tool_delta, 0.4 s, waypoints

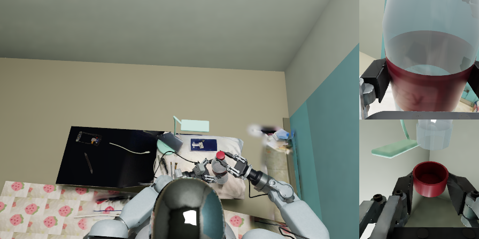R 178 1046 327, -85 -9 52, -53 0 -85, 37. L 213 1190 318, 95 2 32, 32 -19 -93, 73. Camera 1390, 0 90 43, 100 0 0

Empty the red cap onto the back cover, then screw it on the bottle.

R502499511501501500463 L498501503500500500459
